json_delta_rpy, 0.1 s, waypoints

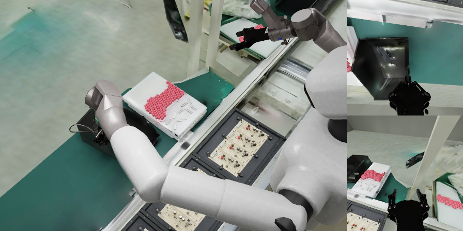R 472 -335 227, 79 22 -57, 26 -97 -1, 70. L 602 232 99, 17 2 -99, -15 99 0, 2. Camera -2 610 1165, 37 -46 -81, -77 -63 0

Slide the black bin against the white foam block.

{"right": {"position": {"x": 1.6, "y": 10.8, "z": -0.3}, "grip": 0.43}, "left": {"position": {"x": -6.3, "y": 1.3, "z": 0.0}, "rotation": {"roll": 0.0, "pitch": 0.6, "yaw": 2.3}, "grip": 0.00}}
